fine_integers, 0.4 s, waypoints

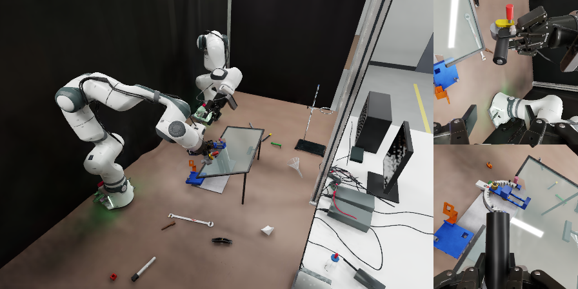R 417 -248 327, -1 63 -78, 75 52 41, 32. L 334 -93 412, -14 -82 -55, -12 -54 84, 65. Camera 954 -1103 1122, -39 70 -60, 88 48 0
41720,-24785,32672,-11089,-24853,-8686,3170,33407,-9336,41197,21428,-2080,-841,6516

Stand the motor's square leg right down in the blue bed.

37810,-20629,35727,-9356,-25109,-9178,2,33357,-9365,41202,21433,-2102,-868,6459
